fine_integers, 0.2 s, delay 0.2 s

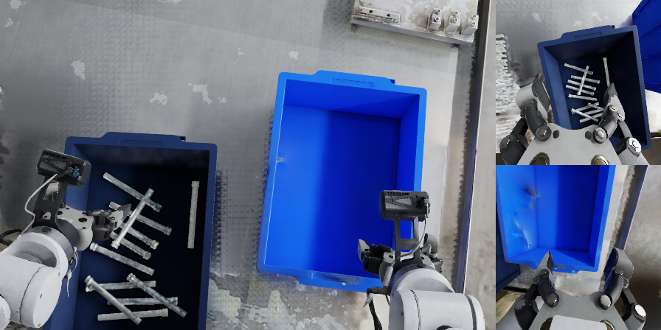R 454 -221 189, 48 10 -87, 17 -99 -1, 99. L 429 260 200, 63 -8 -77, -7 -100 4, 99. Camera 304 -16 1200, 22 5 -97, 20 -98 0
45415,-22111,18870,-29751,-2520,-7741,9938,42859,26047,19965,28948,-767,10410,9900

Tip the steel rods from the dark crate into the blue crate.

45668,-18606,19548,-31140,-2335,-2448,7688,41121,28117,19506,30156,47,7414,7624
